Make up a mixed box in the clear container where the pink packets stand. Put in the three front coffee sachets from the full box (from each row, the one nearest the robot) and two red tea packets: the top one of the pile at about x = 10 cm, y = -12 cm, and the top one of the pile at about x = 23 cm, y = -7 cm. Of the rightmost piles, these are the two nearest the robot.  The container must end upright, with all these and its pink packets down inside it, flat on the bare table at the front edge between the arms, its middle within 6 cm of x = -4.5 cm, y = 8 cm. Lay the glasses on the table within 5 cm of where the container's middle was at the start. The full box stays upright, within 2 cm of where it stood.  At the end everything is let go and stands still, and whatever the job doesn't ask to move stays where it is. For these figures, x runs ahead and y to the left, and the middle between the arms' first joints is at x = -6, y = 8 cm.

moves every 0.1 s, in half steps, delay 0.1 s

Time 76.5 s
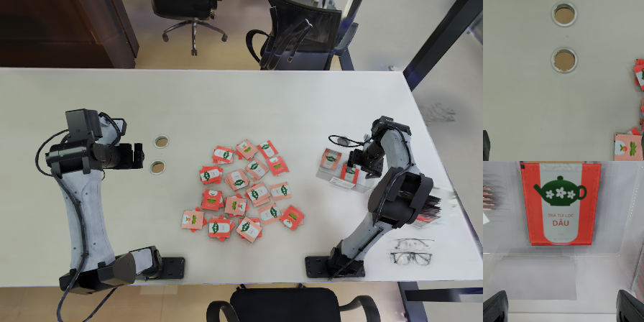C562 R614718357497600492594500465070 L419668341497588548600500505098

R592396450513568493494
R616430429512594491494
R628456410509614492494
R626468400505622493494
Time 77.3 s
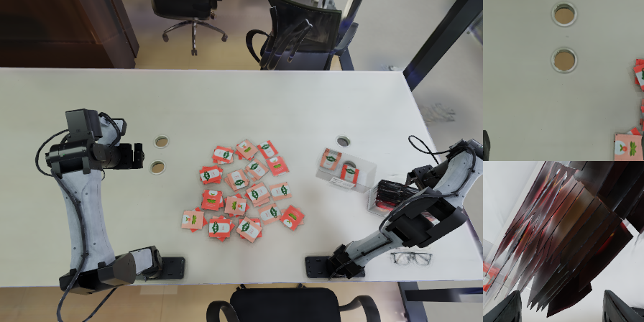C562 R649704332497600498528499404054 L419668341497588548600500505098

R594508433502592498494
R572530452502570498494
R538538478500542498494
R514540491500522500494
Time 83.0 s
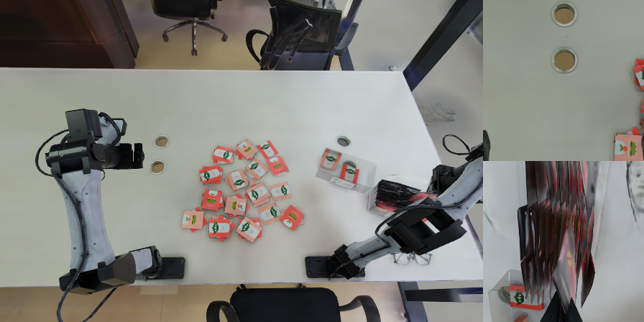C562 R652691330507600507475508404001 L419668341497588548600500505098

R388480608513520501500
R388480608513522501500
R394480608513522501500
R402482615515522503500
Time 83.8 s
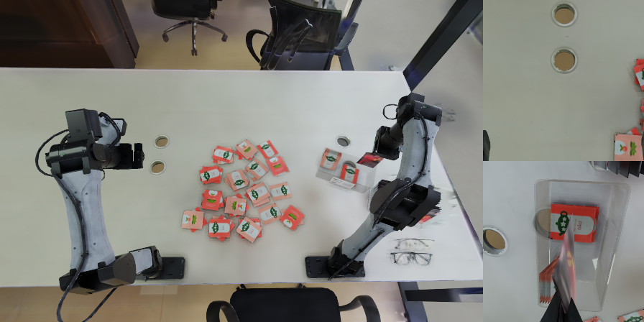C562 R619695364502600508470508405001 L419668341497588548600500505098

R502504518496510501500
R503490514504508499500
R500482510505506497500
R500480510505504497500
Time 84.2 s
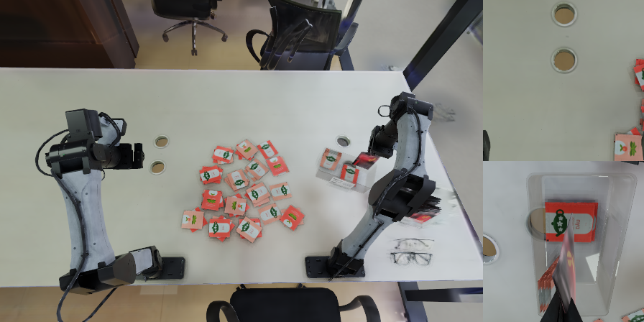C562 R619699366500600502466501406001 L419668341497588548600500505098

R500480510505504497500
R500482510505502497500
R499488506
R500494502
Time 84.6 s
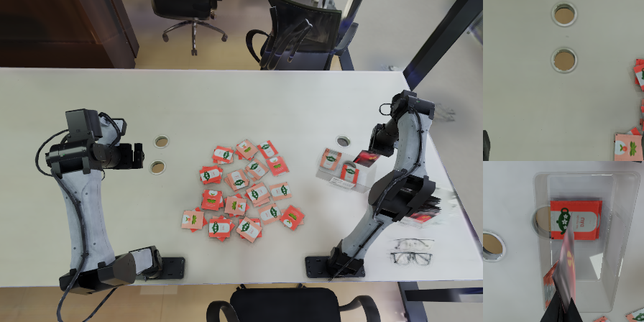C562 R619698367501600504465504406001 L419668341497588548600500505098

R500496500
hold
hold
hold
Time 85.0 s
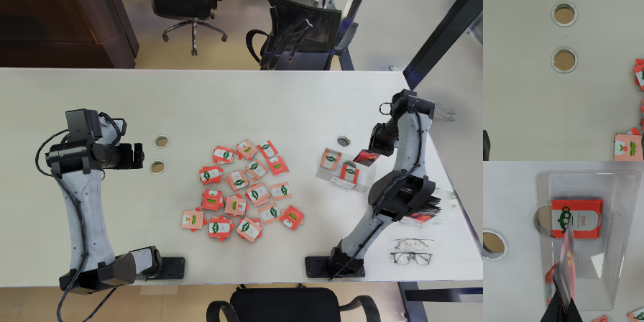C562 R619697367501600504465504406001 L419668341497588548600500505098

hold
R505526503494500501500
R508554507489500504500
R510582508485500505500
R509598506485498505500
R508592498489500504500
R505578495491500504500
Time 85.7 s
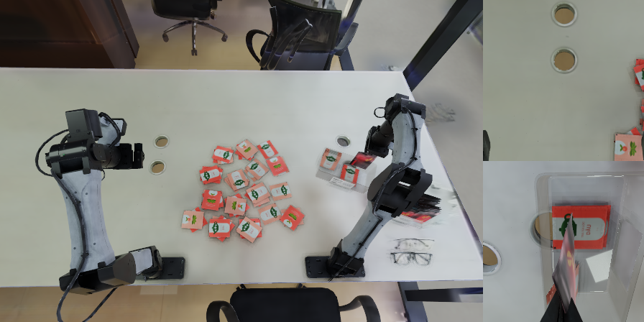C562 R620708370500600499465499406001 L419668341497588548600500505098

R502558489493500504500
R501548487494500501500
R501534487
R501522487
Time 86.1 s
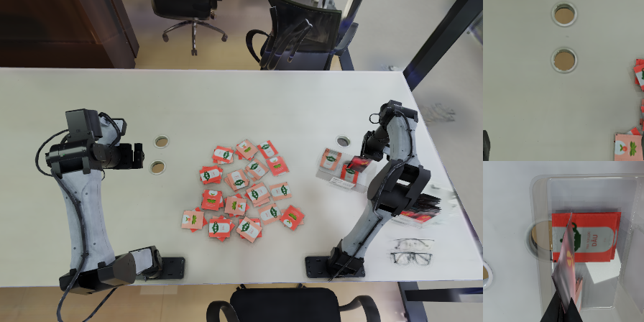C562 R620715370499600498465498406001 L419668341497588548600500505098

R504514489
R504514489
R504514489496500503515
R500510492496498503514
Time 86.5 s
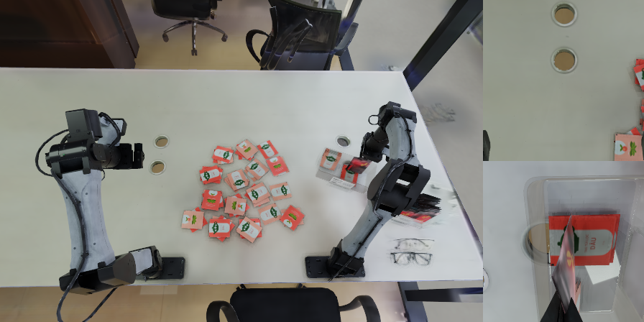C562 R620717369499600497465497406004 L419668341497588548600500505098

R501504496498498502508
R502504498
R502502498
hold
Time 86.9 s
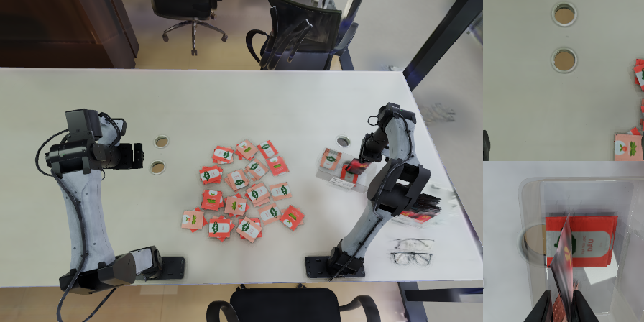C562 R620717369499600496466496406015 L419668341497588548600500505098

hold
R498482502
R499462506
R505428505502500500495
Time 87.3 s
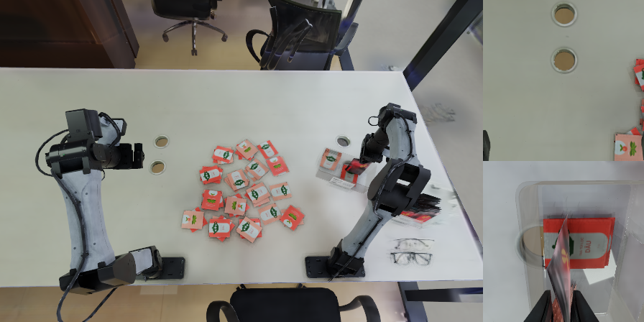C562 R620717368498600494466494406015 L419668341497588548600500505098

R513402505508500498495
R535414470510500498500
R555442439512500498500
R572462395508498498500
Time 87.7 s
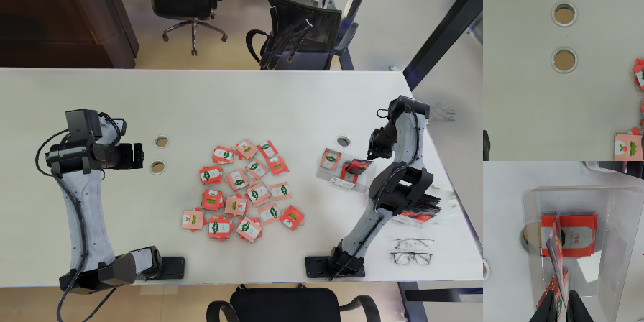C562 R623706365498600493465493407010 L419668341497588548600500505098

R577464373509494496500
R580468365511490496500
R579474363509486496500
R576480367507484496500
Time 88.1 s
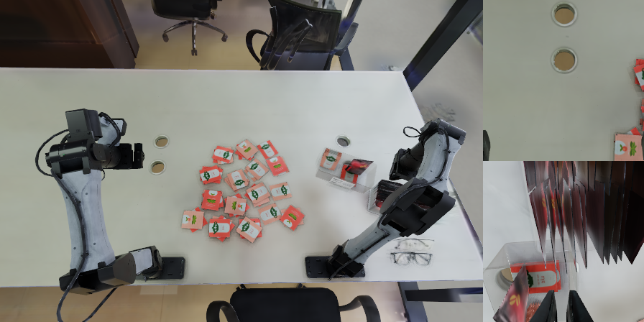C562 R638704342497600495462494408010 L419668341497588548600500505098

R574482376507482494500
R554504407507482494500
R539522434507482494500
R515530466505484497500
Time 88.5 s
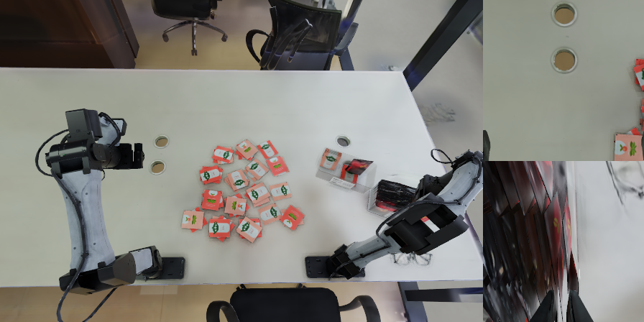C562 R651706322497600497463496407010 L419668341497588548600500505098

R501526487504488497500
R496508499505492495500
R496492503505496495500
R498482502505498495500
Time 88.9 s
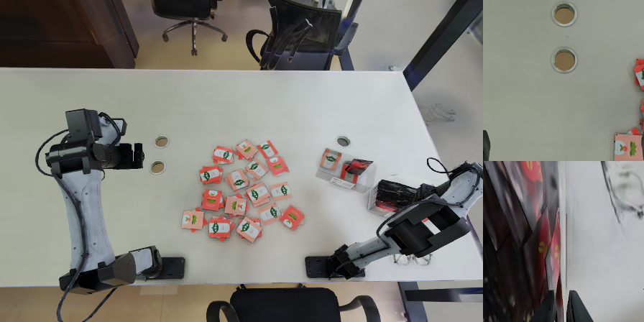C562 R652713319496600497468495405010 L419668341497588548600500505098

R499478504507498492500
R499478504507500492500
R499478504505500493500
R499484504505500495500
